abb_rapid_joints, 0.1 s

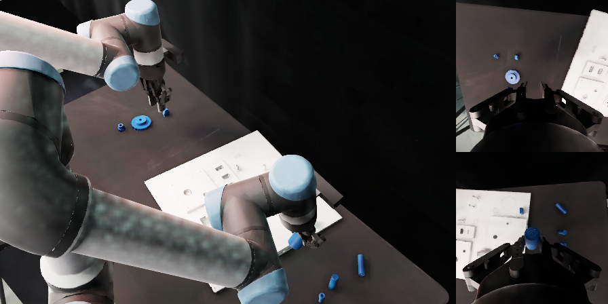R joints -210 -88 130 -146 -80 -24, 487 -322 125, 28 4 -96, -6 -100 -6, 31. L joints -197 -83 117 -124 -90 -19, 496 236 137, 0 -1 -100, 4 -100 1, 31. Camera 15 -612 967, 45 51 -74, 75 -66 0
T_ROB_R: MoveAbsJ [-209.6,-87.5,130.3,-146.0,-79.8,-24.3], vmax, fine, tool0;
T_ROB_R: g_MoveTo 30.7;
T_ROB_L: MoveAbsJ [-196.9,-82.9,116.8,-124.1,-90.4,-19.3], vmax, fine, tool0;
T_ROB_L: g_MoveTo 31.2;

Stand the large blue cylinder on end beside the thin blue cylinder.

T_ROB_R: MoveAbsJ [-215.9,-79.5,130.2,-160.2,-72.5,-28.8], vmax, fine, tool0;
T_ROB_R: g_MoveTo 0.3;
